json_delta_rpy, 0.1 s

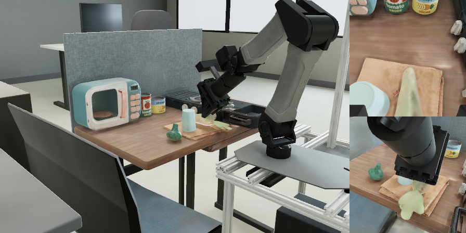R 304 -67 53, 75 4 -66, 6 -100 0, 29. Camera -388 761 379, 69 -67 -29, -70 -72 0

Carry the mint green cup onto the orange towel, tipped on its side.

{"arm": {"position": {"x": -0.2, "y": -0.1, "z": -2.2}, "grip": 0.00}}
